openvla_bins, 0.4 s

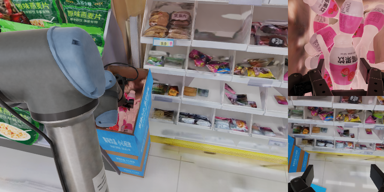R 391 -53 390, 9 5 99, 99 6 -10, 88. L -105 59 989, 12 38 92, 99 3 -15, 57. Camera 900, -6 -53 -84

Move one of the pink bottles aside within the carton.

128 128 128 128 128 128 255 128 124 121 128 128 128 9
